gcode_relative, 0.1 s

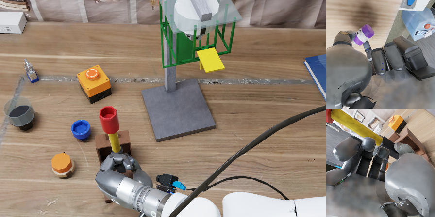R 428 138 129, 97 17 -19, 16 -98 -7, 17, tips -44 -147 236, -46 -177 238, -11 -127 172, 11 -127 167, 23 -134 139. L 408 627 40, 0 0 -100, 67 74 0, 21, tips -70 149 219, -70 181 220, -32 148 127, -13 150 125, 2 166 111. Camera -5 -6 892, 60 6 -80, 7 -100 -2

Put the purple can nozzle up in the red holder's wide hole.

T1 G91 G1 X0.0 Y0.0 Z0.0 A0.0 B0.0 C0.0 S0.0
T2 G91 G1 X-0.1 Y-7.1 Z10.1 A-1.8 B-0.5 C-0.8 S2.5
